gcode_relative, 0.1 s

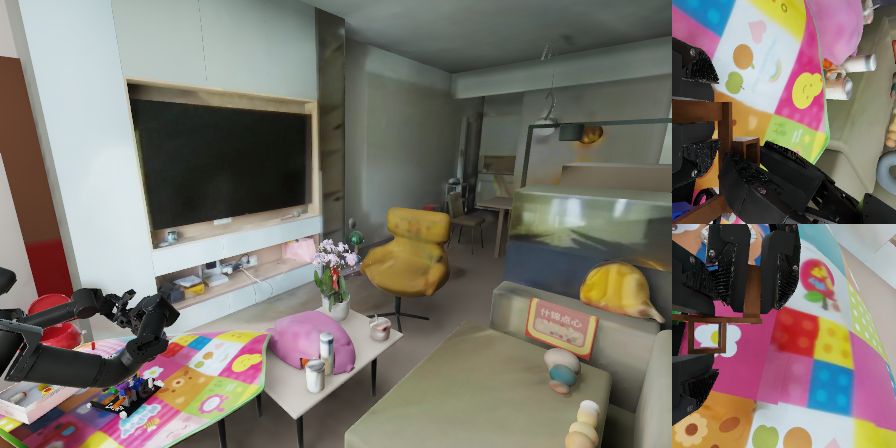R 531 -1 199, 35 38 -86, 27 -92 -29, 34. L 563 53 187, 22 -81 -54, -95 -30 6, 18. Camera -243 -1218 1021, 89 39 -24, 41 -91 0

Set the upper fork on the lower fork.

T1 G91 G1 X0.0 Y0.0 Z0.0 A0.0 B0.0 C0.0 S47.0
T2 G91 G1 X0.0 Y0.0 Z0.0 A0.0 B0.0 C0.0 S0.0
